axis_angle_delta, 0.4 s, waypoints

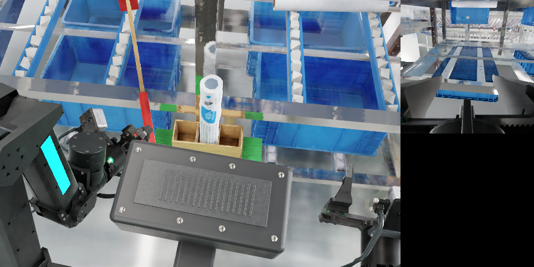R 247 -257 185, 100 -1 -7, 1 100 -4, 86. L 326 170 -9, 81 -25 -53, -27 65 -71, 51. Camera 6 -24 767, 41 8 -91, 19 -98 0

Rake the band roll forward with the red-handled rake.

right position: 0.0 0.0 0.0
left position: 1.2 -0.7 -3.1; rotation: 0.34 -0.46 -0.82 0.2; gripper: 5.1
